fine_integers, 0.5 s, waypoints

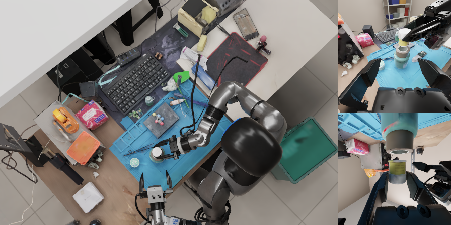R 206 178 147, 45 81 -39, -87 49 1, 35. L 154 239 128, 76 -57 -32, -60 -80 -1, 81. Camera 122 203 1201, 15 -15 -98, -68 -73 0
20632,17790,14731,-10213,17618,6951,3462,15401,23894,12794,21732,-7380,15716,8133

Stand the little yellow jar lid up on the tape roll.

20680,18151,15063,-10249,17156,7069,0,15402,23893,12781,21736,-7362,15722,8180
